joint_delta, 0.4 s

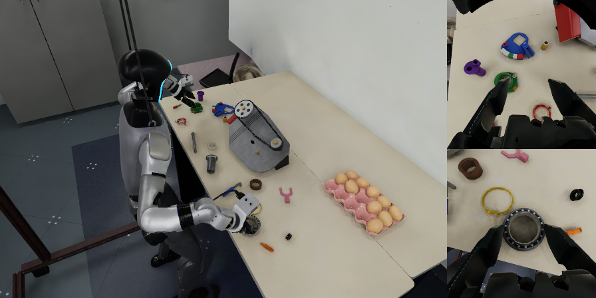R joints 17 -52 -32 -17 37 48 35, 220 -311 32, 66 21 -73, 29 -96 -2, 62. L joints 4 64 33 -10 -41 55 -34, 251 333 83, 69 -18 -70, -24 -97 1, 66. Camera -68 -805 863, 28 68 -67, 93 -38 0

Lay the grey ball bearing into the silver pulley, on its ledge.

R504502501499499498501465 L500500500500500500500499
